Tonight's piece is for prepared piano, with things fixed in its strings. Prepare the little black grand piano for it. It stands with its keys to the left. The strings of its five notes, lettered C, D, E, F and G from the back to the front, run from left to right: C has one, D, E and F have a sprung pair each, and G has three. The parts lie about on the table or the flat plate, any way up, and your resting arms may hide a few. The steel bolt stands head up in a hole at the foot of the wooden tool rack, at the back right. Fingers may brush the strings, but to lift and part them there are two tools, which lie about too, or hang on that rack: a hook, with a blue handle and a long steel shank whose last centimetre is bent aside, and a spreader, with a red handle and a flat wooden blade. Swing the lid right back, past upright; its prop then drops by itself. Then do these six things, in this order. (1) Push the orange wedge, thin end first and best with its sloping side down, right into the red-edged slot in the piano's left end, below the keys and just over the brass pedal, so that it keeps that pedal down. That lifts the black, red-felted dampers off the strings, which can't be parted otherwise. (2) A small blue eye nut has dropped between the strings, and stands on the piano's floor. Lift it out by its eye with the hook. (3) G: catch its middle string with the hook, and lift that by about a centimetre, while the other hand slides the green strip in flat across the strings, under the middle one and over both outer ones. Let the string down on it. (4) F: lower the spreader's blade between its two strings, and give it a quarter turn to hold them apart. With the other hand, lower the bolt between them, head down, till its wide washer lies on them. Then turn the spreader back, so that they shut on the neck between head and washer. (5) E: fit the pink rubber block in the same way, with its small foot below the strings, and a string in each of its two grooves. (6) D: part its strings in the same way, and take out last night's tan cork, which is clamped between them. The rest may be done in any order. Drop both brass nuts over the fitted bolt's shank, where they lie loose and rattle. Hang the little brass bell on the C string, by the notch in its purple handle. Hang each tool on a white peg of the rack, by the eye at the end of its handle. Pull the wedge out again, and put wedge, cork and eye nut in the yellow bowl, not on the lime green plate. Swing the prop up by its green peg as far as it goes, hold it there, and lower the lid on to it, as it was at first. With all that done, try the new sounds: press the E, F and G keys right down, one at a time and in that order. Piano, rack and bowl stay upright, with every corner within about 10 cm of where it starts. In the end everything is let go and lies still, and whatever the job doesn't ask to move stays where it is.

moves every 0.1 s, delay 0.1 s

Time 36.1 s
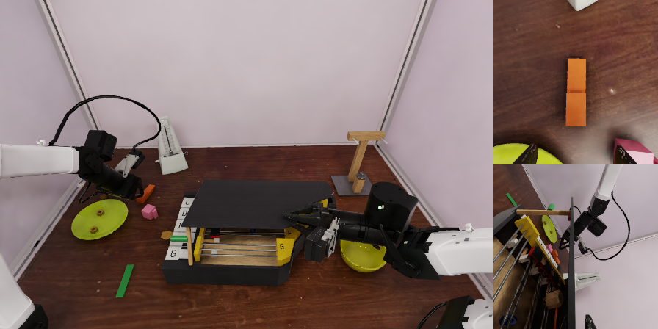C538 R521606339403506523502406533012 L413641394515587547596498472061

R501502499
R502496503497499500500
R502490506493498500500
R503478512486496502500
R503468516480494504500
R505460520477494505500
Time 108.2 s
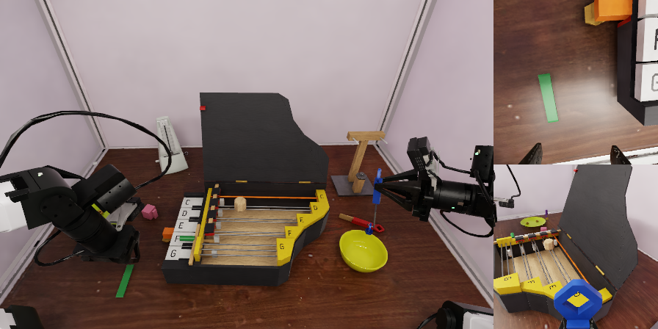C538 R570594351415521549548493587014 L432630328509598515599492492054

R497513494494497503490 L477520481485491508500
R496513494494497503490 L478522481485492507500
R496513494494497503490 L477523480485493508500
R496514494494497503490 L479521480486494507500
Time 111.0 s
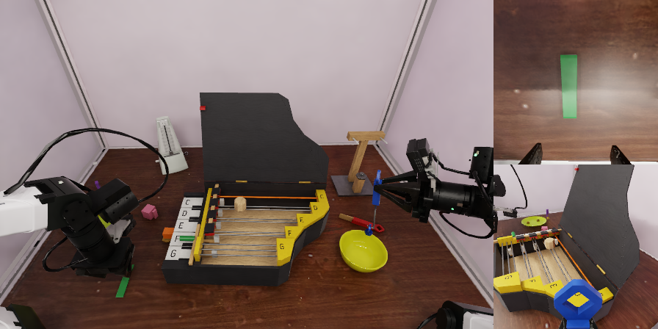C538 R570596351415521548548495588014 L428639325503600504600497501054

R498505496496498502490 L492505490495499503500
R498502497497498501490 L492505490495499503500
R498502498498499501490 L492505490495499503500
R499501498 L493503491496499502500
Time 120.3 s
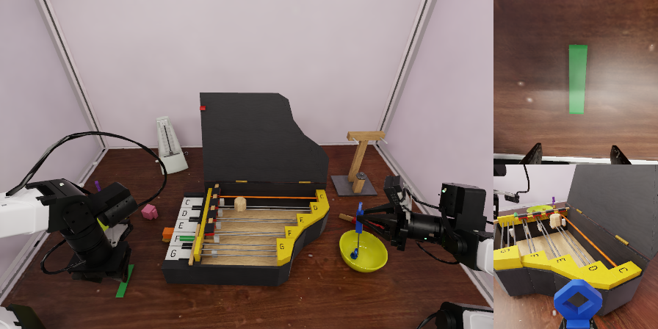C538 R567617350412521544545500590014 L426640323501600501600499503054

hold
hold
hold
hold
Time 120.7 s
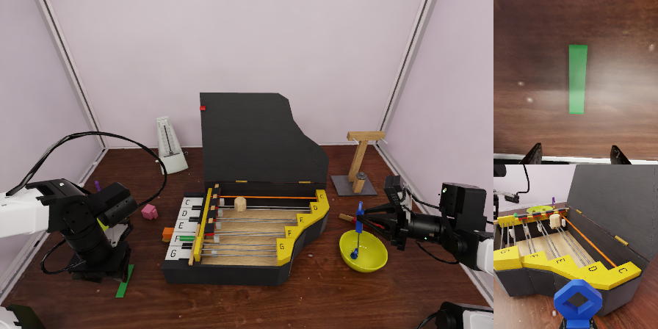C538 R567617350412521544545500590014 L426640323501600501600499503054

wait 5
R502500500
R504500499
R507501497
R509500495
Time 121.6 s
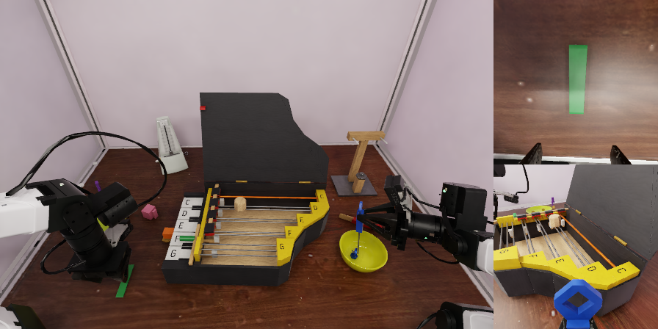C538 R568617350413521545546499589014 L426640323501600501600499503054

R507499494
R505498493
R504498492
R505498491
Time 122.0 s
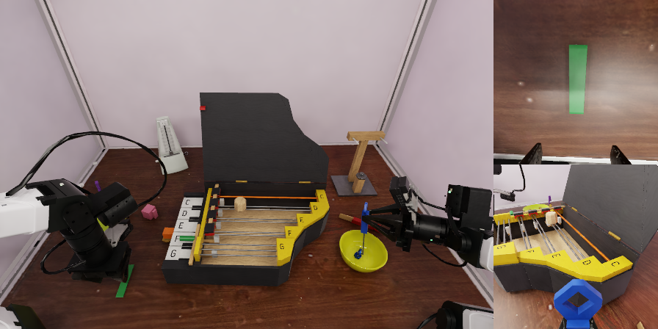C538 R570618350414522546547499588014 L426640323501600501600499503054

R505498492
R504498492
R501497493500497501490
R499497494500497502490
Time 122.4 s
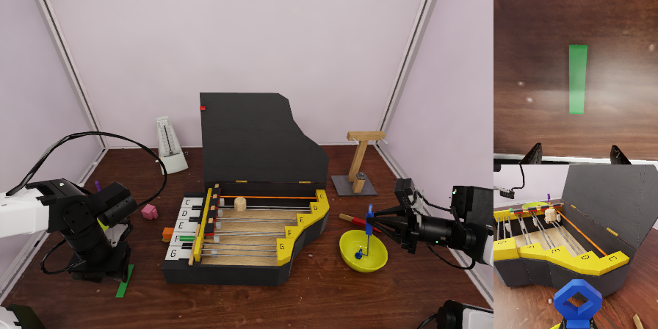C538 R573618349414523546547498588014 L426640323501600501600499503054

R498496495500497502490
R498495496500497502490
R498495496500497502490
R498494497501497502490
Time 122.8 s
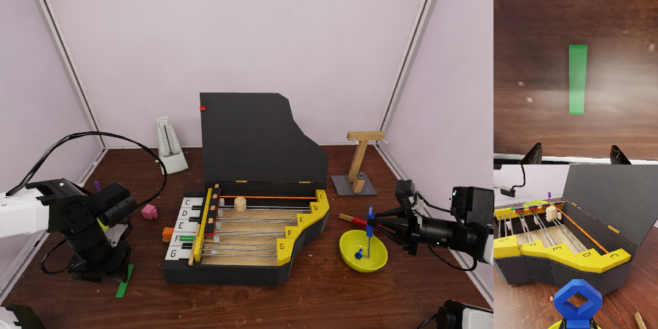C538 R572619348414523546547499588014 L426640323501600501600499503054

R498494497501497503490
R498494498501498503490
R498494498501498503490
R498494498501498502490
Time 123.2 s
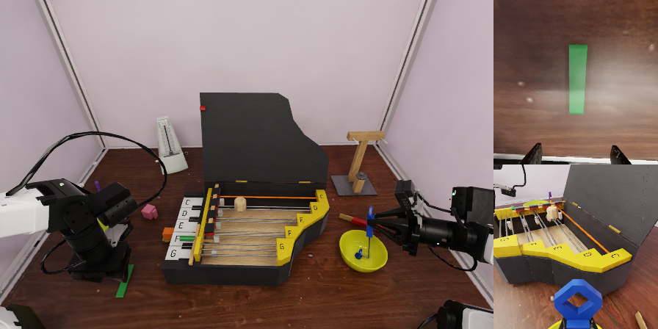C538 R573618348414523546547498588014 L426640323501600501600499503054

R498495497500498502490
R498495497500497503490
R498496497500498503490
R498496497500497503490
R498496497500498503490
R498496497500497503490
R498496497500498503490
R498496497500498503490
R498496497500498502490
R498496497499497502490
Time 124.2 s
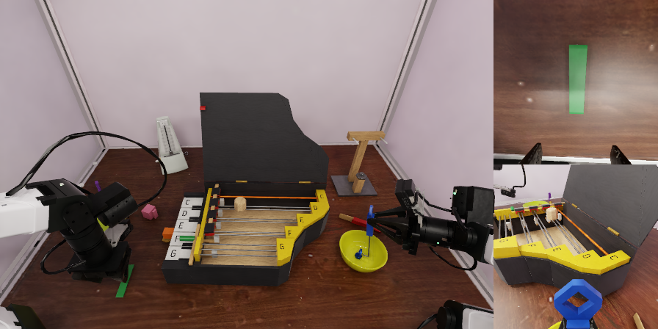C538 R573618348414523546547497588014 L426640323501600501600499503054

R499493496499497502490 L500506500
R500490496499498503490 L500512500500500499500
R500477496500498503490 L499524498
R499469496500498503490 L500531498500500498500
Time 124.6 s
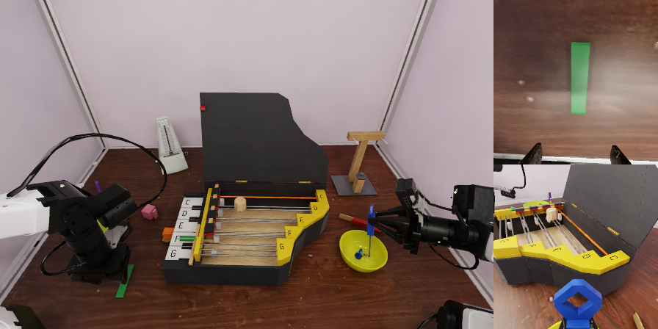C538 R573617348414523546547499588014 L425643321500600499600500503054

R498469496500497503490 L503526502501500497500
R497471495500497503490 L506520506502500496500
R496478493497497504490 L508513509504500495500
R496479493497497504490 L506513508503500496500
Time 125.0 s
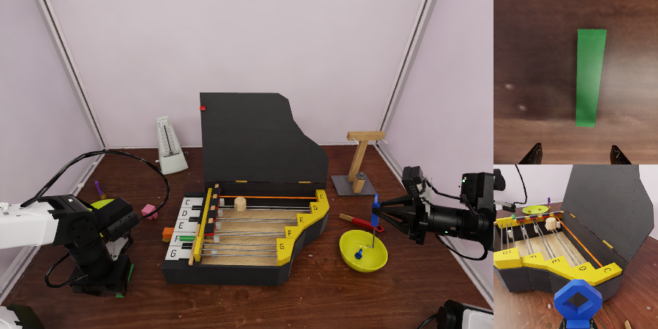C538 R573608349414523546547497588014 L425650320500600498600500503054

R496479494498497503490 L504512506502500497500
R496481494498497503490 L504510506502500498500
R496487494498497503490 L504507506502501498500
R496488494499497503490 L504506505502501498500
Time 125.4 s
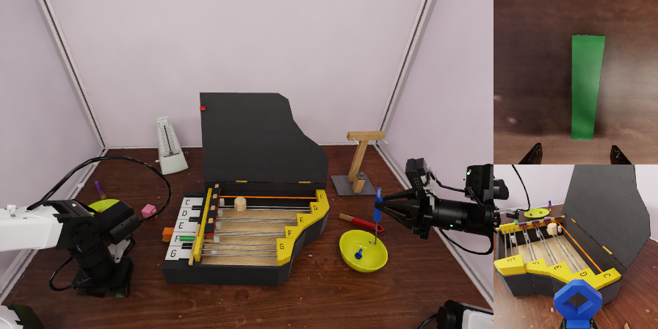C538 R573604349414523546547498588014 L425652320501600498600499503054

R496487495499497503490 L503506504
R496485495500497503490 L503508503
R496483496500497503490 L502508503
R497486496500497503490 L503507504
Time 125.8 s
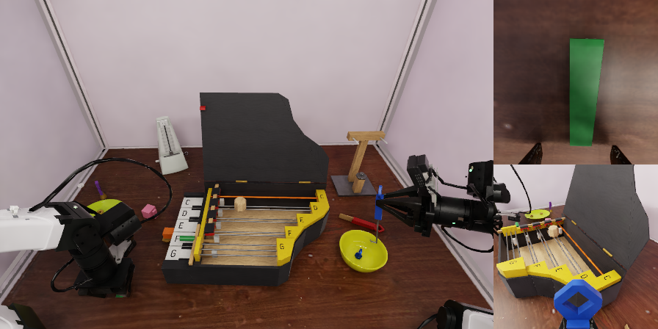C538 R573602348414523546547498588014 L425654320501600498600499503054

R497490496499497503490 L503504504
R497492496499497503490 L503503504
R496494495499497503490 L503503503
R497494496499497503490 L502503503
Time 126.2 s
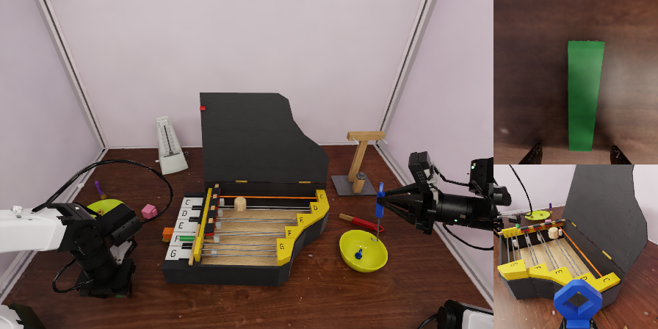C538 R573601348414523546547498588014 L425654321501600499600499503054

R497494496500497503490 L502503503
R497494496500497503490 L502502502
R497494496500497503490 L502502502
R497494496500497503490 L502502502
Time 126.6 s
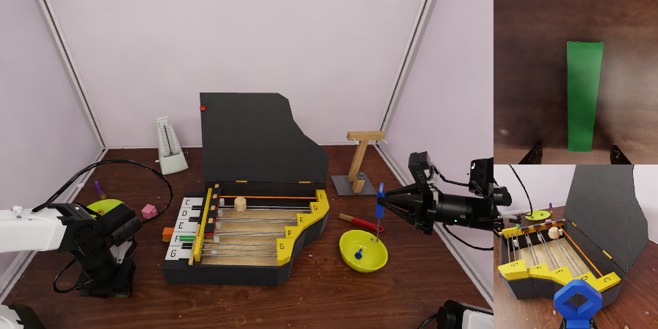C538 R573601348414523546547498588014 L425654321501600499600499503054

R497494496500497503490 L502502502
R497494496500497503490 L502502502
R497494496500497503490 L502502502
R497494497500497502490 L502502502
R497494498500497502490 L501501502
R498495498 L501501502
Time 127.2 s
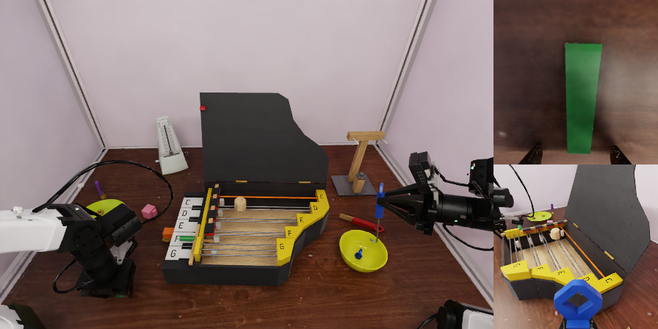C538 R573601348414523545546499589014 L425655321502600499600498503054

R498496498 L501501502
R498496498 L501501502
R498496498 L501501502
R498496498 L501501502
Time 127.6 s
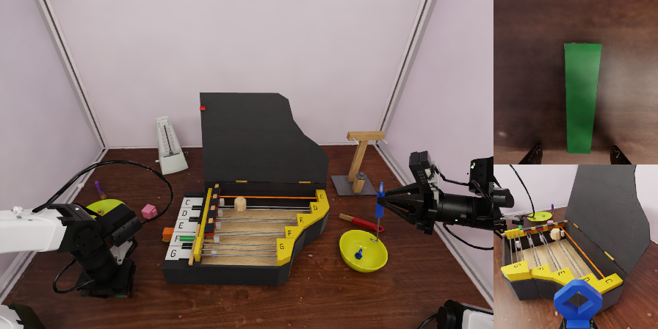C538 R573601348414523545546499589014 L425655321502600499600498503054

R498496498 L501501502
R498496498 L501501502
R499496498 L501501502
R499496498 L501501502
R498496498 L501501502
R498496498 L501501502
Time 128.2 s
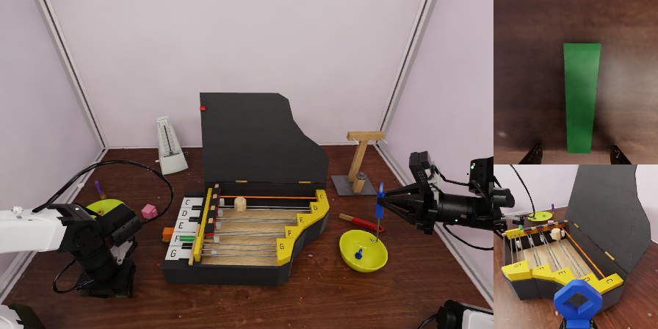C538 R573601348414523545546499589014 L425655321502600499600498502054

R498496498 L501501502
R490491496501497503490 L501501502501500499460
R481487494501496505490 L501501502501500499460
R469481491502495507490 L502496501500500499460
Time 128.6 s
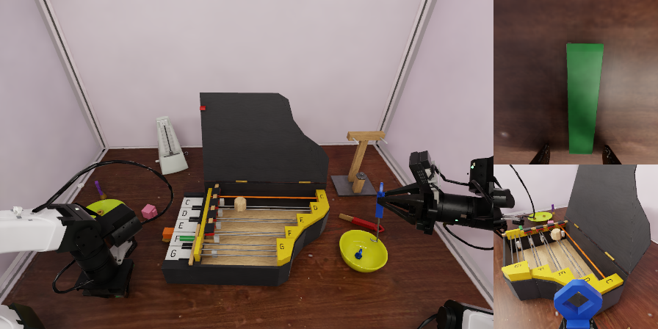C538 R570598346412520543544498590014 L425655321501600500600499502017

R461480490501495508490 L502491500500499499483
R464481495500498508490 L502487500500499499484
R465480501499501509490 L504476499500500499484
R465480504499503510490 L506465499500500499484
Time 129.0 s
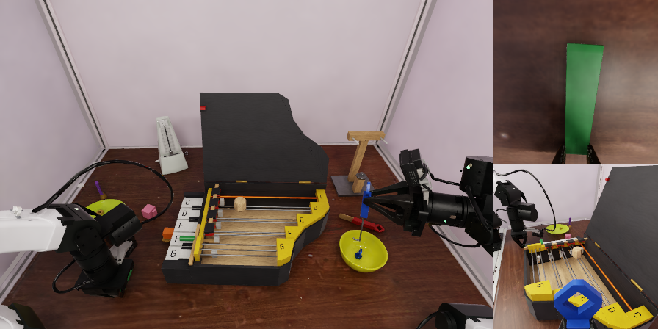C538 R557592340407512534534497594014 L425653321502600500600498502017

R467484505499504510490 L507459499
R466484504500505510490 L512456494
R466484505501506511490 L517457487
R465485505502506511490 L521457483498499502490
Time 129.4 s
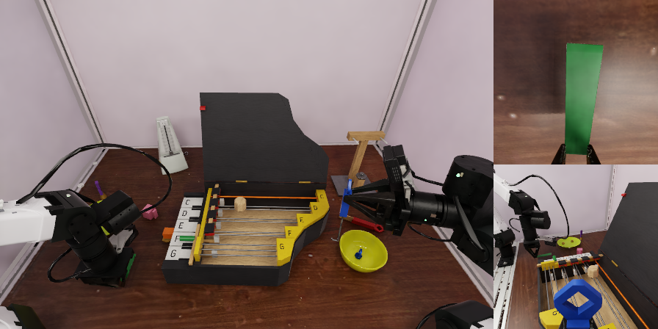C538 R544587336404505529529500596014 L430642322504600502600496498017

R464489506502506511490 L524458482498498502490
R464492508502506511490 L525460482498496503490
R464492507503506511490 L525463482497495504490
R464492505504506512490 L527467481497495504490
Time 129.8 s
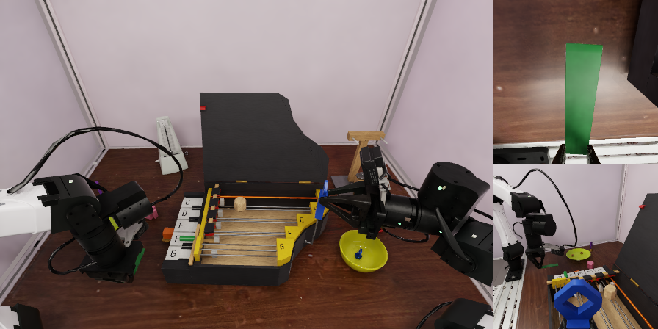C538 R531588334403499525525503597014 L441632318505600501600495496017

R464490504505506513490 L529470481498495504490
R464491503505505514490 L530472480498495504490
R473492503505506514490 L532474481499495504490
R481497504505506513490 L533476481499494503490
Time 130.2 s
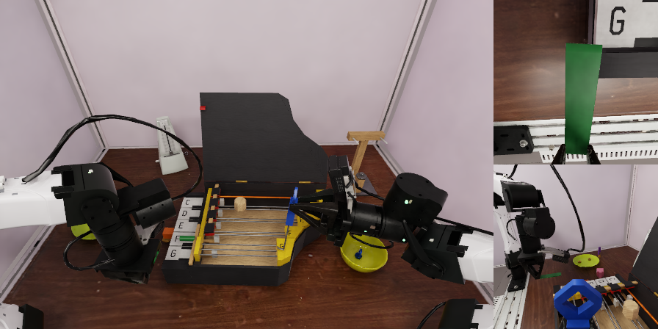C538 R519591333403494523523505597014 L452626314504600500600496495017

R488499503505506512490 L534477481500495503490
R494498504504505510490 L535481481500495503490
R499497503504505509490 L536484481500495503490
R503496503503505508490 L535487482500495503490
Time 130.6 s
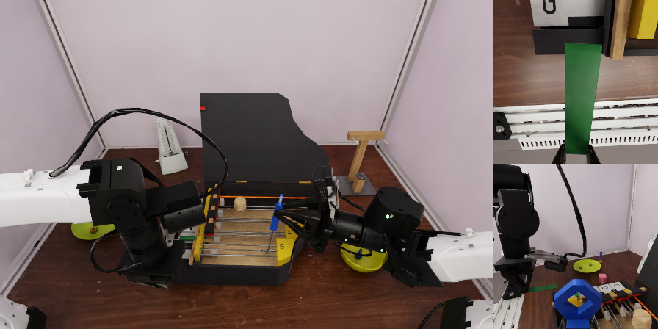C538 R516594333404489525524504597014 L465622310504600499600496494017

R504495502503504506490 L535494482500496503490
R503496501501503505490 L534498482501496502490
R502496501501503504490 L531502483501496502490
R502497501500503503490 L524500487501496501490
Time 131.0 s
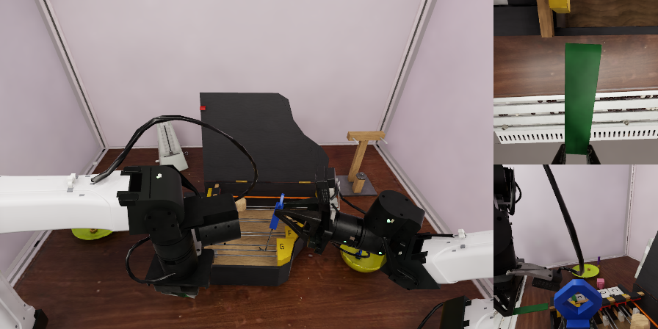C538 R516593333404486525525503597014 L477623305501600498600499494017

R502499502500503502490 L519501496501496500490
R502500502500503502490 L514501502502496500490
R502500502500503502490 L513501505502497499490
R502500502500503502490 L513501506502497499490
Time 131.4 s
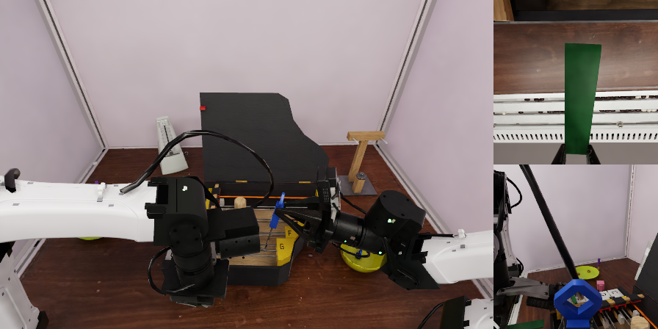C538 R516593333404485525525503597014 L481626304499600498600501495017

R502500502500503502490 L513499507502497498490
R502500502500503502490 L511497506502497498490
R501501501500503502490 L509496507502498498490
R501500501 L507496509502498498490
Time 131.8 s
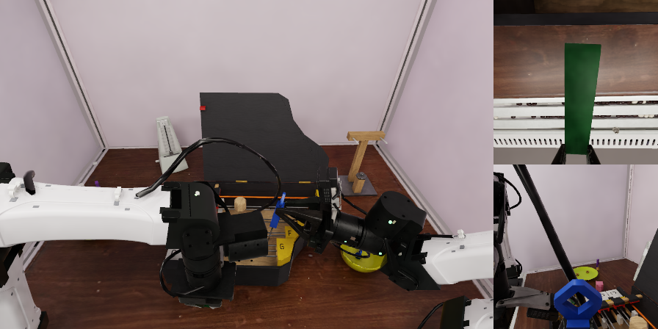C538 R516593334405484526526503596014 L484629304499600498600501495016

L506497511502498498490
L506497511502498498490
L505496508
L504495505
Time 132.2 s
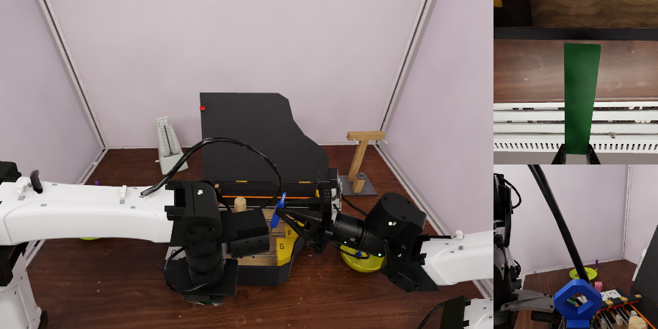C538 R516593334405484527527503596014 L484630306500600498600500497016

L503494504
L502493504
L502493503
L502493503
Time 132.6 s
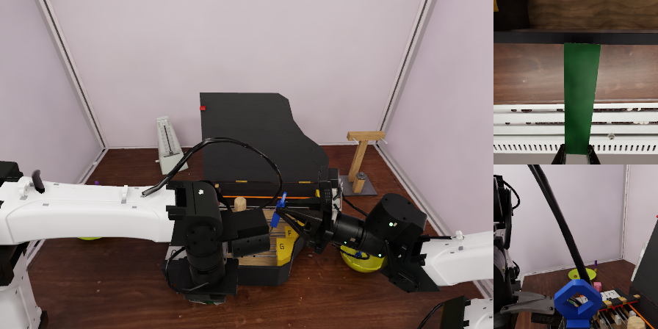C538 R517593334405483528528503596014 L485630307500600498600500496016

L502493503
L502493504
L502493504
L501494503
L500495503
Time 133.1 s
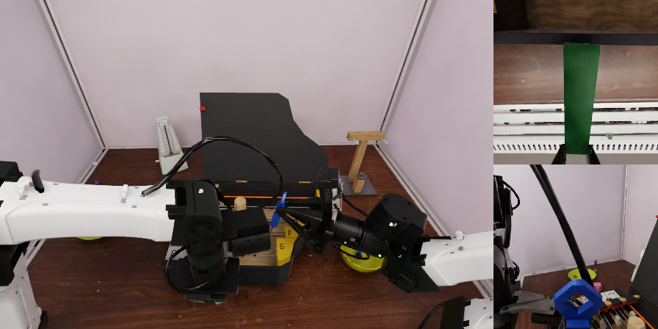C538 R517593334405483528528503596014 L485630307501600498600499496016

L500495503
L500495503
L500495503
L500495503
L500495503
L499496503
L498497502
L497499502
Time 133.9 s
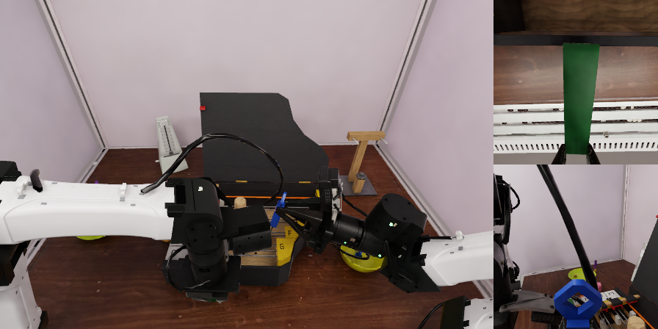C538 R516593334405483528528503596014 L486629307502600499600498497016

L497499502
L497499502
L497499502
L497499502
L497499501
L498499501
hold
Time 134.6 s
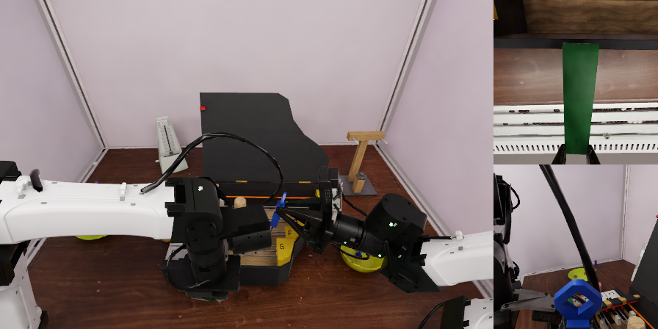C538 R516593334405483528528503596014 L486628308501600500600499497016

hold
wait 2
R499503500 L499500502499499501490
R499506499 L499501504498499501490
R499508499 L499501506497499501490
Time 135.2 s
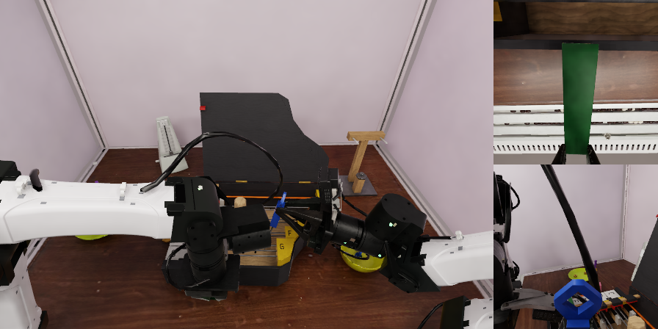C538 R516594334405484528528503596014 L486628308501600500600499497016

R500507499 L498503506496499501490
L499503502496500500490
R501497500501500503490 L500502498497501500490
R501494500501500503490 L501501494497502500490
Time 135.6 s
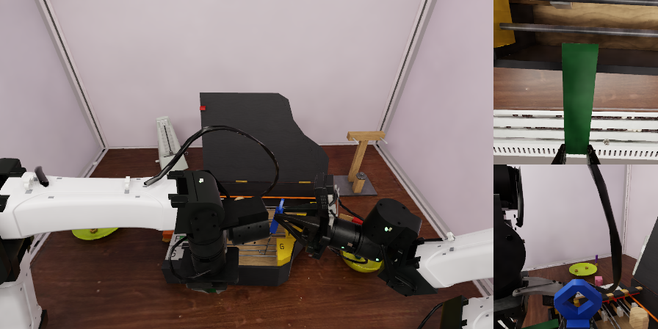C538 R516597334405485528527504596014 L485628311500600500600500500016

R501495500 L501501493497502500490
R501495500 L501501493497502500490
R501496500 L501501493497502499490
R501497500 L501501493497502499490
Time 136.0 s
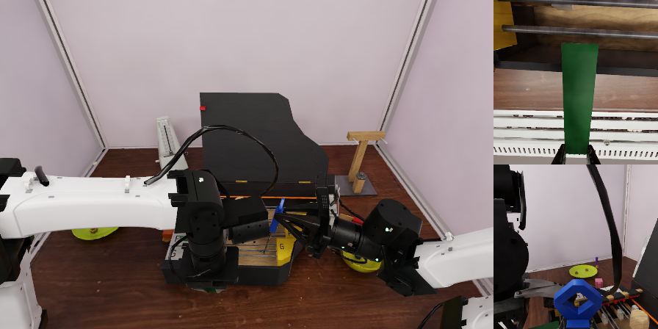C538 R516596334405484527527504596014 L485628311500600499600500500017

R501497500 L501501493497502499490
R501497500 L501501493497502499490
R501497500 L501501493497502499490
R501497500 L501501494497502500490
R501498500 L501502495
R501498501 L500501497
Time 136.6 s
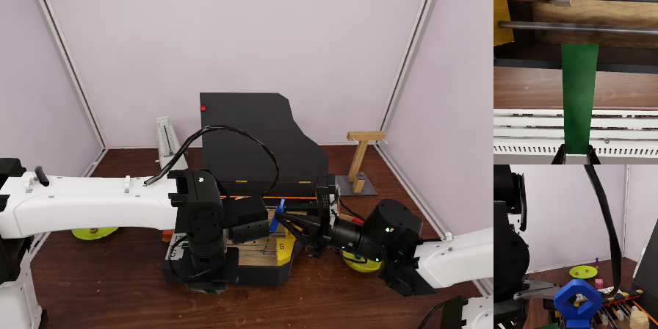C538 R516596333405483527527504596014 L485628311501600498600499499017

L500501498
R500498500 L500501498
R500498501 L500501498
R501498501 L500501498
R501498501
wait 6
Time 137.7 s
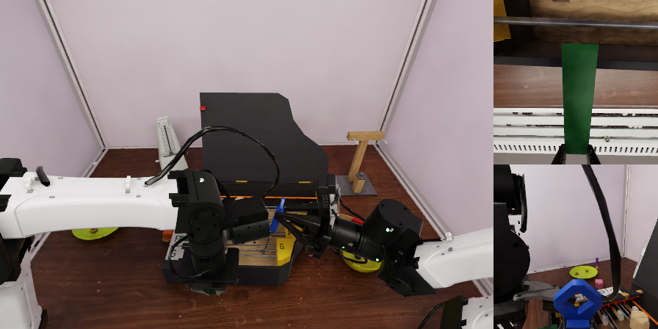C538 R516596333405483527527504596014 L485629310500600497600500499017

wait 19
R500502500
R500505501
R500508501
R500513501
R499518501
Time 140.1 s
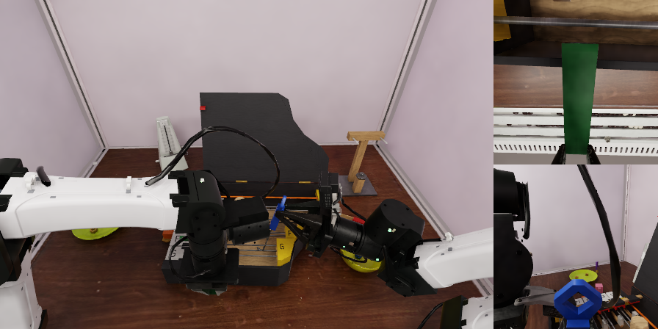C538 R516595333406480527527503596014 L485629310500600497600500499017

R500519501
R500517501
R500516501
R500514501
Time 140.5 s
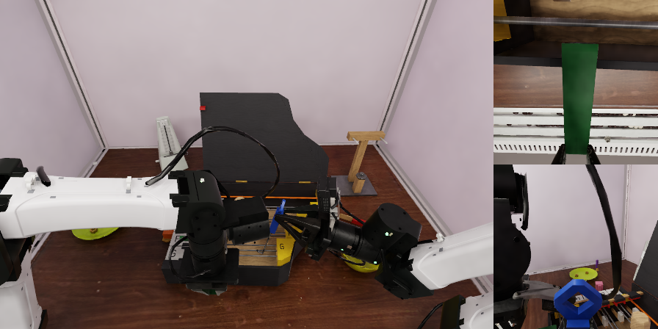C538 R516598333406481527527503596014 L485629310500600497600500499017

R500512501
R501510501
R501510501
R500511501498501497490
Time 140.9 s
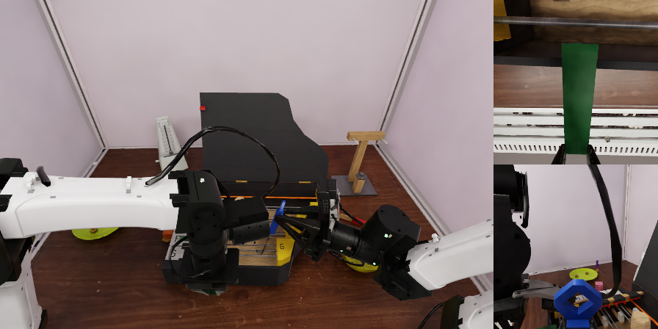C538 R516598333406480527527503596014 L485629310500600497600500499017

R500512501498501497490
R500512502498501497490
R500512501498501497490
R500512502498501497490
R500512501498500497490
R501512502498501497490
R500512501498500497490
R500512501498500497490
R500512501498500497490
R500512501498501497490
R500512502498501497490
R500511502498501497490
R499509501
R500509501
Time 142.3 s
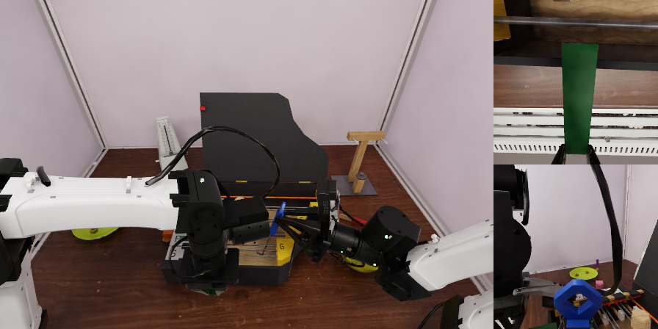C538 R516599333406481527527503596014 L485629310500600497600500499017

R500508501
R500508501
R499508501
R499508501
R500508501
R500508502
R500508502
R499508501
R499508501
R499508501
R500508502
R500508502
R500508502
R499508501
R499508501
R499508501
R500508502
R500508502
R500508502
R500507501
R500506501
R500505501
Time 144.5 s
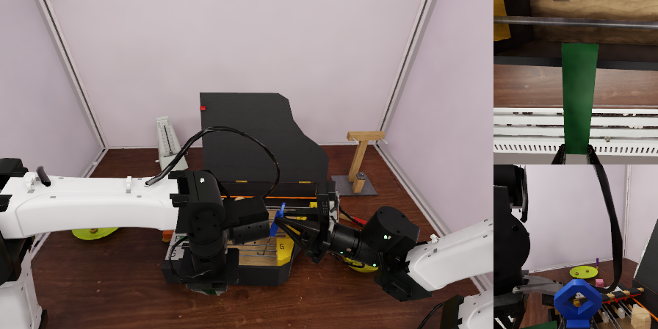C538 R516599333405482527527503596014 L485629310500600497600500499017

R500505501
R500505501
R500505501
R500505501
R500505501
R500504501
R500503501
R500503501
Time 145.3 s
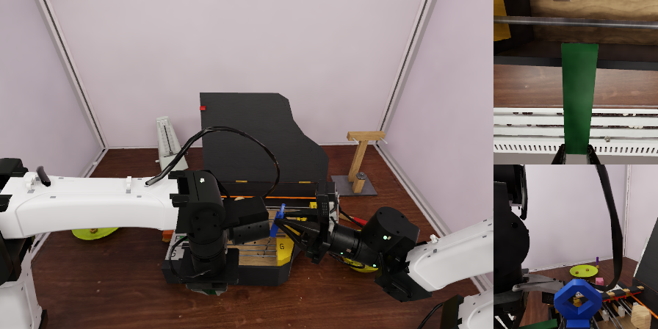C538 R516600333405482527527504596014 L485629310500600497600500499017

R500502501
R500502501
R500502501
R500502501
R500502501
R500502501
R500502502
R500502502
R500502502
R499502500499503500490
R499501500499506500490
R499501501498512500490
R499500500498517500490
R501498502497522500490
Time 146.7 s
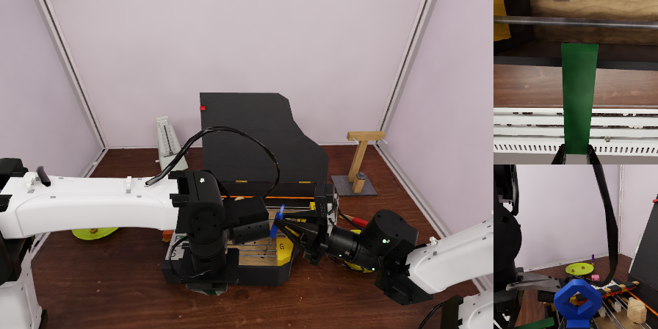C538 R516602333409484537537506593013 L485629310500600497600500499017

R504495504497525501490
R505495505497526501490
R505495506496526501490
R504495506496526501490
